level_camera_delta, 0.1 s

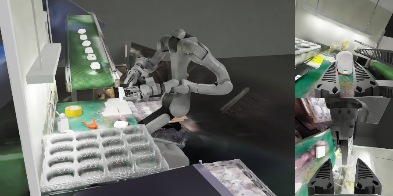R -140 566 1713, -30 36 -88, -1 -93 -37, 104. L -151 583 1668, -98 10 -19, -22 -37 90, 64. Camera 1064, 0 34 94, 100 0 0

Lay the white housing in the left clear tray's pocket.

R499499503500500500502 L500500500500500500496
